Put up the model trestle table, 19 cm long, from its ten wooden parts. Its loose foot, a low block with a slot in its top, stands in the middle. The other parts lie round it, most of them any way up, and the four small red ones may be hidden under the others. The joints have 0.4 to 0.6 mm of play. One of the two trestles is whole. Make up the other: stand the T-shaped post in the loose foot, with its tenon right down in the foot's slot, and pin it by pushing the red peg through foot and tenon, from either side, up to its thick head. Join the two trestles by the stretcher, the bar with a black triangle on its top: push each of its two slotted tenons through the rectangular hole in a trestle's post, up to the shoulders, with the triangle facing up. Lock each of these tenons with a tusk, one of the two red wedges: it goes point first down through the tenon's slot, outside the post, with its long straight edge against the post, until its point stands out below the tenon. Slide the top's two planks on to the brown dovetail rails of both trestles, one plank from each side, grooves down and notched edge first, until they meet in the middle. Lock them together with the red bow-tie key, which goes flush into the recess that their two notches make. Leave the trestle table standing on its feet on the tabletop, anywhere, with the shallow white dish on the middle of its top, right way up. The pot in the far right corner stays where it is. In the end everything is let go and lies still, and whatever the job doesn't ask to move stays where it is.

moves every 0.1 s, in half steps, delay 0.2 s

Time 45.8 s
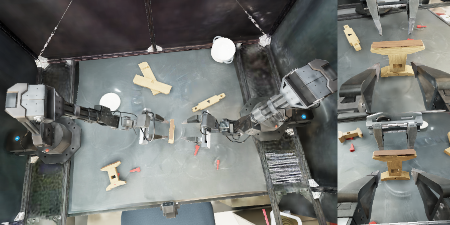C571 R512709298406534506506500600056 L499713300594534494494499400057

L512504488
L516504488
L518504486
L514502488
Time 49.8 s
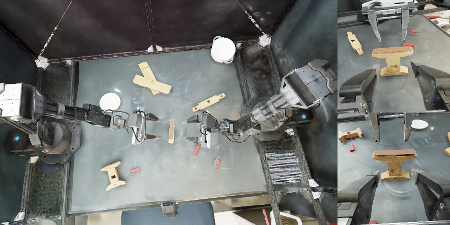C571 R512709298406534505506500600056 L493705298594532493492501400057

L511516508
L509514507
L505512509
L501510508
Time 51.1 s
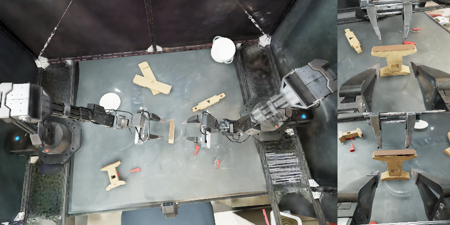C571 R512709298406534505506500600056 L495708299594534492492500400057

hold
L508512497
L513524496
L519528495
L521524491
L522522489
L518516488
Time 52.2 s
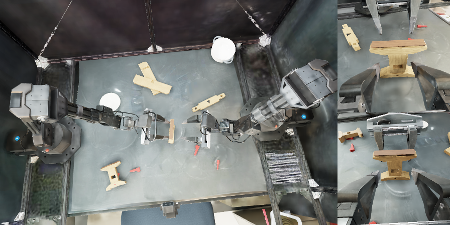C571 R512709298406534505506500600056 L501715300594534494494498400057

L516504486
L512502486
L506502485
L502502488
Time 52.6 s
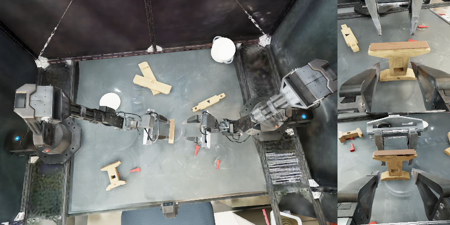C571 R512709298406534505506500600056 L503715300594534494494498400057

L502500488
L500500488
L500500488
L501500492
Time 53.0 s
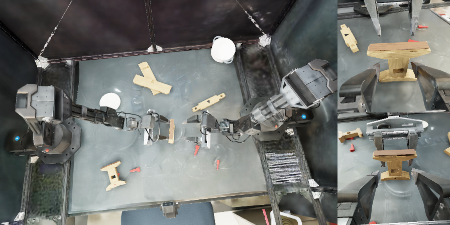C571 R512709298406534505506500600056 L503716300594534494494498400057

L501500494
hold
hold
hold
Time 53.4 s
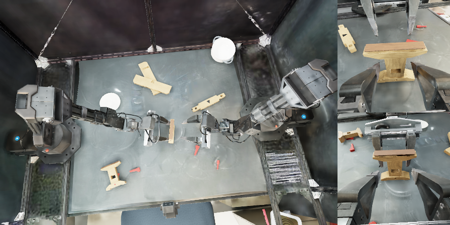C571 R512709298406534505506500600056 L503716299594534493493498400057

hold
L500500500500500500460
L500500500500500500460
L500498500500500500460
L500500500500500500467
L500498500500500500467
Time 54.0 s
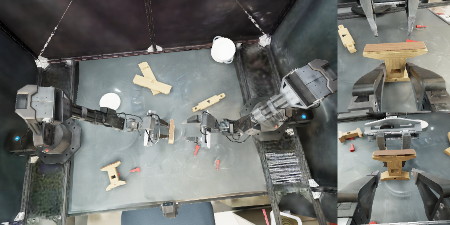C571 R512709298406534505506500600056 L503716298594534493493499400034

L500498500500500500467
R505498497503498496468
R507498491505496495468 L500500502
R518496484507488491481
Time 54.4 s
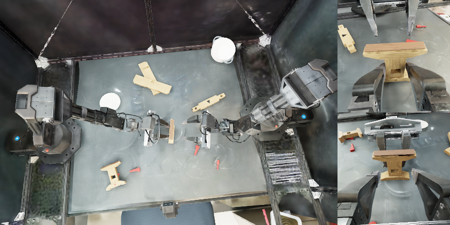C571 R512709298406534505506500600050 L503716298594534493493499400034

R528496476510480487500
R541498469515472480500
R549502468517468476500
R551504465517464476500
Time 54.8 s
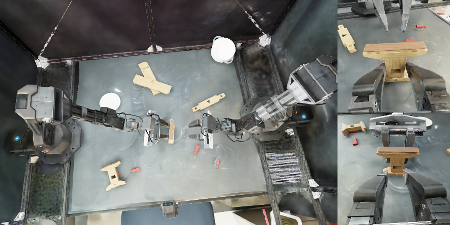C571 R515709296408540501499495600025 L503716298594534493493499400034

R551508467517464476500
R549510468517464478500
R549510470519464478500
R546510472519464478500
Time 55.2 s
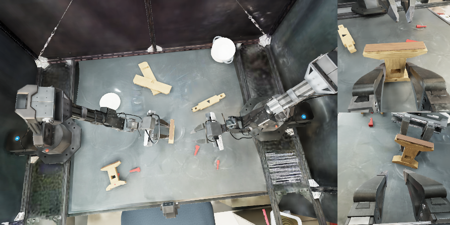C571 R523709290416552487476486596025 L503716298594534493493499400034

R546512472517464478500
R542510472515464480500
R538506473515464482500
R536506475515464482500
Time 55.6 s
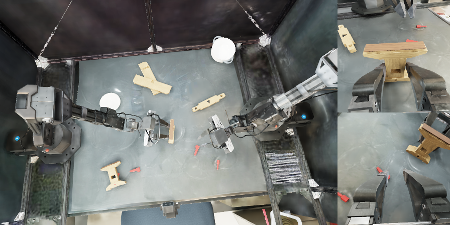C571 R533711285428565476452478585025 L503716298594534493493499400034

R536508475517464480500
R536508475517464480500
R534508476519460482500
R534508476517460482500
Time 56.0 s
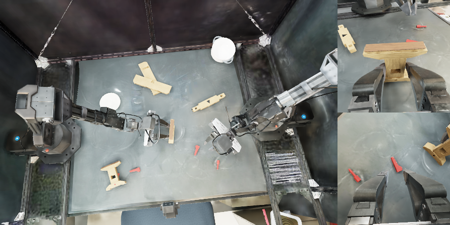C571 R540713281442575467432479571025 L503716298594534493493499400034

R532510476513462480500
R532512476511462477500
R530510476511464477500
R518506484506478485500
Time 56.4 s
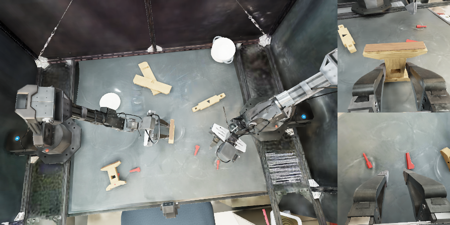C571 R547715278459584463415480549025 L503716298594534493493499400034

R516506486506480487500
R518508486506478485500
R518508484506476485500
R512504488503484490500
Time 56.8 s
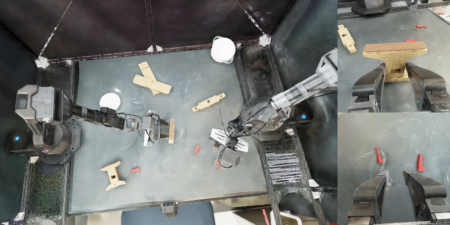C571 R551716276473589463407487535025 L503716298594534493493499400034

R512504488503484490500
R512506488504482488500
R514506486504480488500
R510502487503486492500
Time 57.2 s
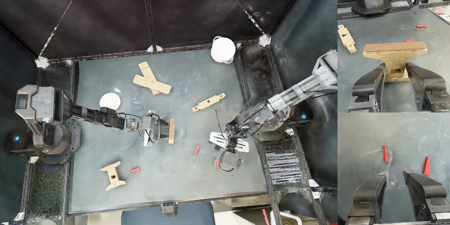C571 R553717275483591463403492525025 L503716298594534493493499400034

R508502489501488492500
R505502491501490494500
R505502491501494494500
R503500492
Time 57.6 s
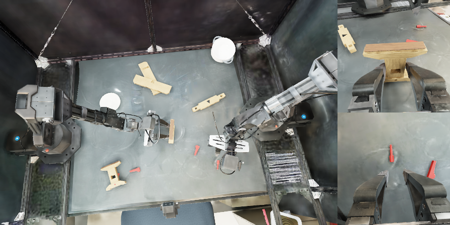C571 R555718274490593464402496517025 L503716298594534493493499400034

R501498494
R503498494
R501498494
R501498494
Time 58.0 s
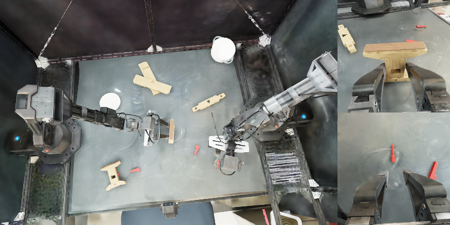C571 R555718274492593464401497515025 L503716298594534493493499400034

R501500496
hold
hold
hold
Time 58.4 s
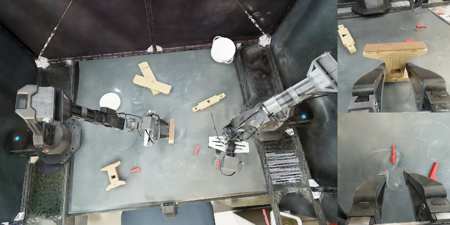C571 R555718273492593464401497515025 L503716298594534493493499400034

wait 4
R500516498
R501530494
R503542494
R507544495
R506540497
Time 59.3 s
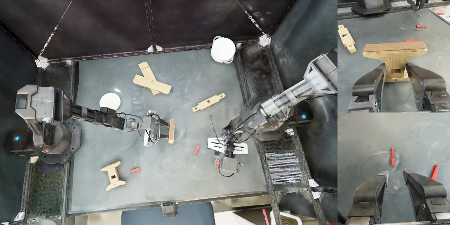C571 R555720272492593464401497515025 L503716298594534493493499400034

R506532499
R508528501
R508522501
R508520501
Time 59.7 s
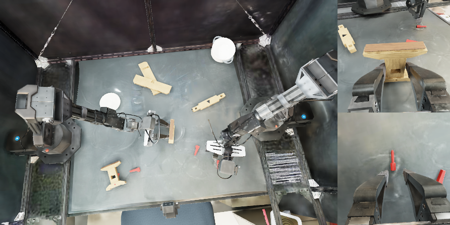C571 R554726270492593463401497515025 L503716298594534493493499400034

R508520499
R508520499
R508518501
R510514503
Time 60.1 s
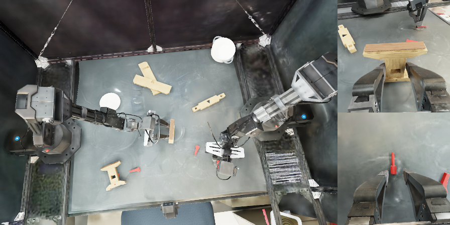C571 R554729269492593463401497515025 L503716298594534493493499400034

R507510505
R507506505
R509504507
R509504505
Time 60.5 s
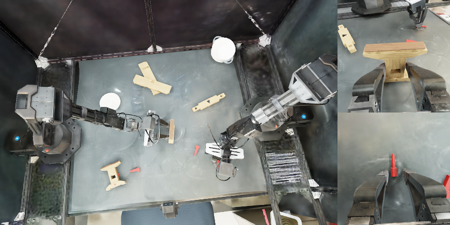C571 R554730269492593463401497515025 L503716298594534493493499400034

R509504505
R505502505
R503502505
R504502503
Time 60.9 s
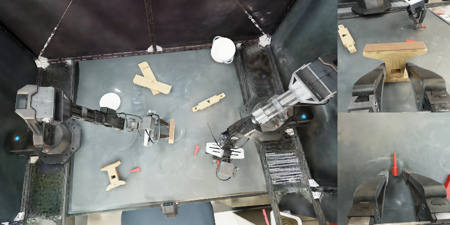C571 R555731269492593464401498515025 L503716298594534493493499400034

hold
R502500502500500500475
R500500502500500500475
R498502502500500500488
R496500499500500502493
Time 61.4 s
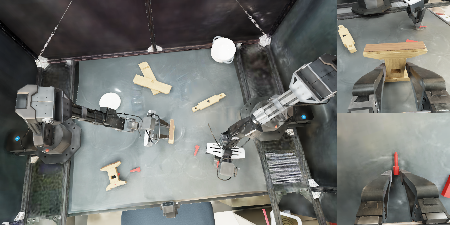C571 R556731269493593464401498514010 L503716298594534493493499400034

R498500502500502500493
R498500502500502500493
R496494499
R494486497
R490474503500506500493 L502502500
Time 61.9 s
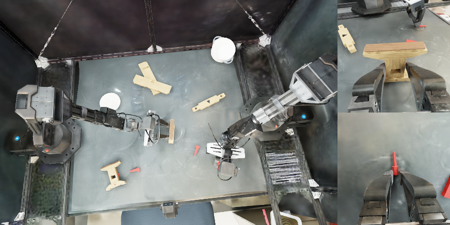C571 R556731269493593464401498514008 L503716298594534493493499400034

R481462503500510502493 L500504498
R472460510502520502493 L500506498
R466460515504530503493 L500508498
R459470521504536503493 L500508498
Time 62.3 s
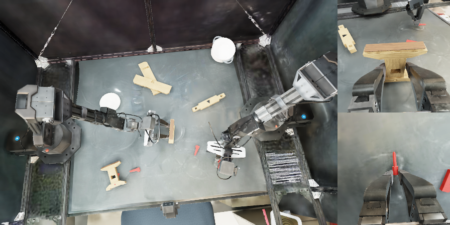C571 R556728271492594466402499518008 L504716299594534493493498400034

R454476524504540503493 L500506500
R452480526503544505493 L500508498
R452482526503544505493 L500504498
R450484525503544505493 L500506500
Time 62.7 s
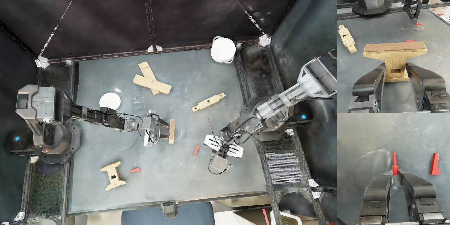C571 R551725275487595472409499540008 L504716299594534493493498400034

R450484525503544506493 L500504498
R450486527501544506493 L500506498
R452488526501542506493 L498506498
R450490527501544506493 L498504498
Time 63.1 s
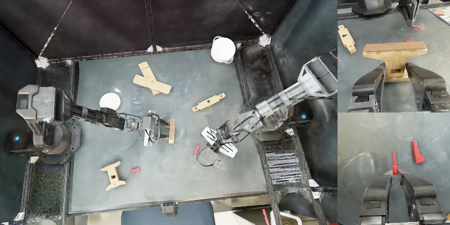C571 R545724280479596479423497564008 L504716299594533493493498400034

R450492527501544506493 L498506500
R450492527499544506493 L498506500
R452494528499544506493 L498504498
R451494530499544508493 L498504500
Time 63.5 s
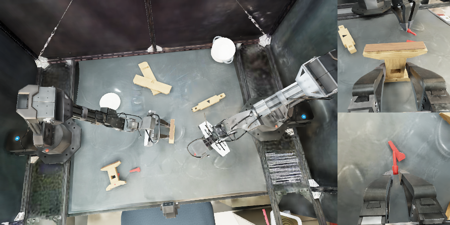C571 R539723285473596487444496583008 L504716299594533493493498400034

R452496528499544508493 L498504500
R449496529499544508493 L498506500
R449498529499542508493 L498504498
R448498529497542510493 L498506500
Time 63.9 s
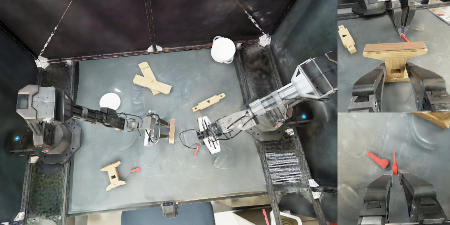C571 R532724291469595495471496595008 L504716299594533493493498400034

R449500529497542510493 L498504500
R451502521497532510493 L498504498
R453504516497522508493
R460504509499514508493 L498504500
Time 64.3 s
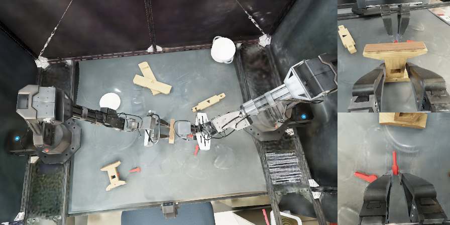C571 R526725296466594502497497600008 L504716299594533493493498400034

R465504505499510506493 L498506500
R467502502499504506493 L498504500
R470502500
R470500500 L498504500
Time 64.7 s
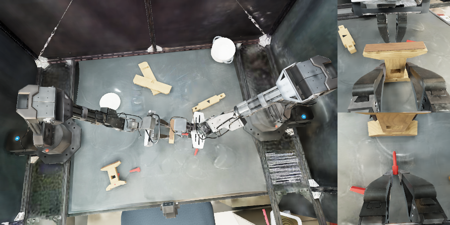C571 R522728298465594505505497600008 L504716299594533493493498400034

R474498498497504504493 L498504498
R476498499 L498504500
R476498499 L498504498
R480498499 L498504500
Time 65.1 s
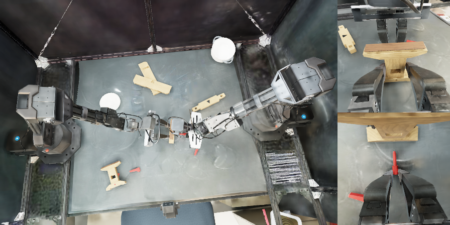C571 R519730298465594505506497600008 L504716299594533493493498400034

R482494498
R482490498
R484488498 L498504500
R484490498
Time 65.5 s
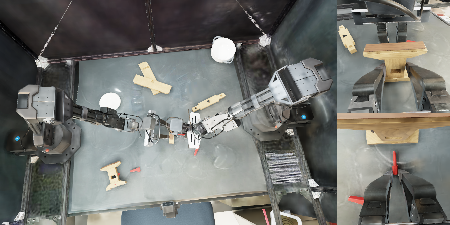C571 R518731298465594505506497600008 L504716299594533493493498400034

R490494499
R494494499 L498504498
R498498502 L498504500
R496496499
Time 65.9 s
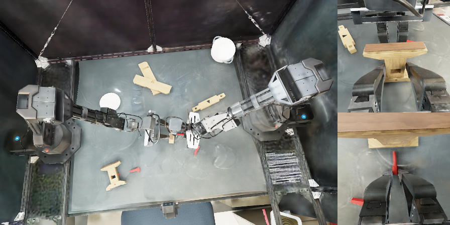C571 R517730298464593505507498600008 L504716299594533493493498400034

L498506500
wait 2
L498504500
L498504498
L498504500
L498506498
L498504500
L498506500
hold
L498504500
L498504500
hold
L498506498
L498504500
L498504498
R500500500 L498504498
R500502498
R496502497501500496493 L498504500
R496502497501500494493 L498504500
R500508498499500494493 L498504500
R502512498499500494493 L498504500
R502512500 L498504500
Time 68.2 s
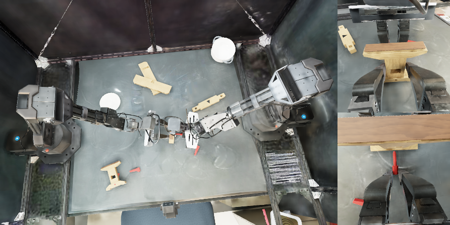C571 R516728298464593504507498600008 L504716299594533493493499400034

R502510500
R504510503 L498504500
R504510503
R504508501
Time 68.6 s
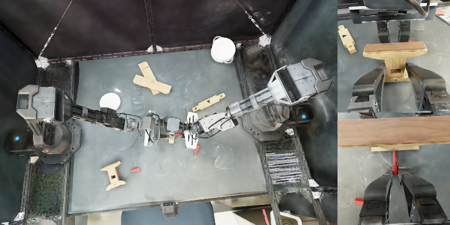C571 R516729297466594504507498600008 L504716299594533493493499400034

R502506500 L498504500
L498504500
L498506500
L498504500
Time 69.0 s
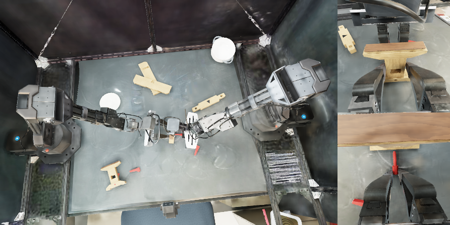C571 R516730298467594504507498600008 L504716299594533493493499400034

L498504498
hold
L498504500
L498504500
L498504498
R502500502 L498504500
L498504500
R502498502 L498504498
R501496504 L498504500
R502498502 L498504500
L498504500
L498504500
R500496500 L498506500
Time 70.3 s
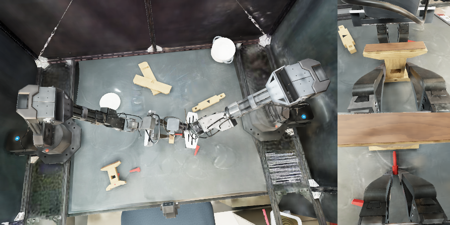C571 R516730298467594504507498600008 L504716299594533493493499400034

R500496500 L498504500
L498504500
L498504500
L498504500
L498504500
hold
L498504500
R498500502 L498504500
R496502499 L496504497
R492500501 L498504500
R490502501
R488504500 L498504500
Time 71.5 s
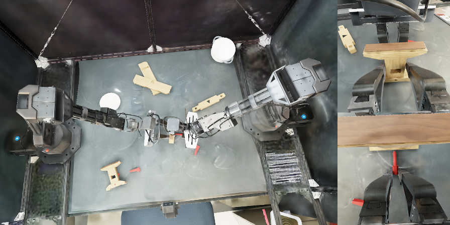C571 R516729298467594504507498600008 L504716299594533493493499400034

R490506501 L498504500
R490506501 L498504498
R492504499 L498504500
R494506499 L498504500
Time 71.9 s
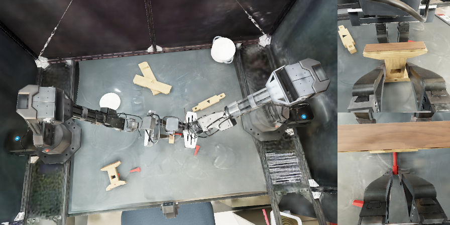C571 R515729298466594504507498600008 L504716299594533493493499400034

R494506499 L498504500
R494504499 L498504500
R498504502 L498504500
L498504498
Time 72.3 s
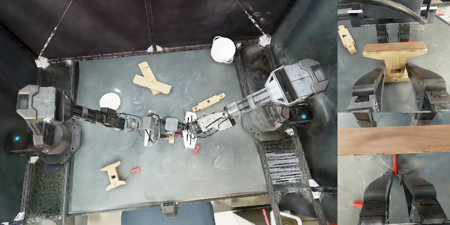C571 R514729298466594504507498600008 L504716299594533493493499400034

L498504500
R500500500 L498504500
R500500500 L498504500
L498504500
L498506500
R498500500
R498502502 L498504500
R496502501 L498504500
R494500501
R492500503 L498504498
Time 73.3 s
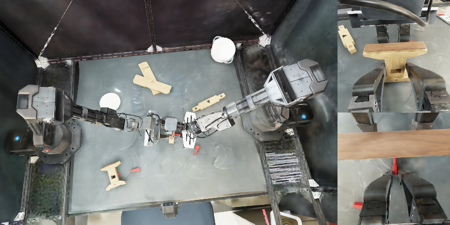C571 R514729298467594504507498600008 L504716299594533493493499400034

R490500503
R486500502 L498504500
R483500504 L498504498
R488500502 L498504500
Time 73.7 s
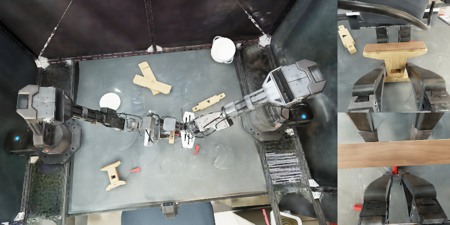C571 R512729298467594504507498600008 L504716299594533493493499400034

R486500502 L498504500
R500500500 L498504498
R500500500 L498504500
L498504500
